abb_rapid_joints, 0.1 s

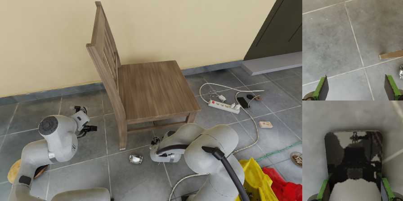R joints 30 11 3 -159 35 174 -72, 341 -114 4, 4 12 -99, 95 -31 0, 78. L joints 4 -62 5 -161 1 126 9, 351 353 385, 48 -1 -88, -1 -100 1, 88. Camera -103 10 1146, 66 -4 -75, -3 -100 2
T_ROB_R: MoveAbsJ [30.3,10.9,3.4,-158.6,34.6,174.0,-72.4], vmax, fine, tool0;
T_ROB_R: g_MoveTo 77.7;
T_ROB_L: MoveAbsJ [4.3,-62.3,5.3,-160.6,0.6,126.1,8.8], vmax, fine, tool0;
T_ROB_L: g_MoveTo 87.6;

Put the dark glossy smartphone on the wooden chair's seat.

T_ROB_R: MoveAbsJ [33.4,4.1,-1.1,-161.5,27.1,169.9,-65.7], vmax, fine, tool0;
T_ROB_R: g_MoveTo 37.6;
